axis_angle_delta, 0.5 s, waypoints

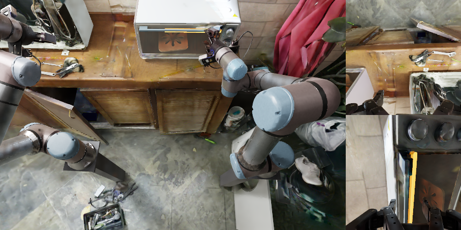R 559 -149 303, 87 37 -32, -33 -2 -94, 54. L 377 538 441, 52 0 -85, 1 100 1, 88. Camera -221 -18 1122, 39 2 -92, 4 -100 0

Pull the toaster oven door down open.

right position: 4.9 1.7 -1.4; rotation: 0.07 -1.00 -0.04 7.5; gripper: 3.5
